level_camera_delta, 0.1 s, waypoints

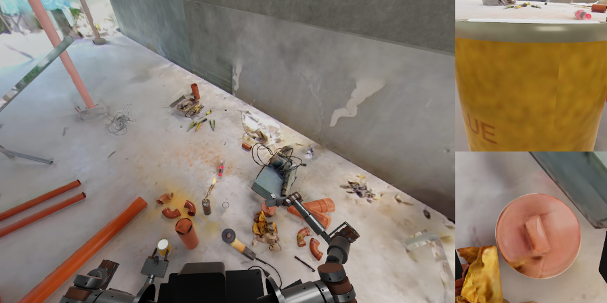R 335 1269 669, -11 87 48, 98 1 22, 64. L -456 1381 353, 14 11 98, 99 0 -14, 72. Camera 1486, 0 73 69, 100 0 0

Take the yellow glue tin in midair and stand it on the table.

R503536504503483501481 L497501484499500501500
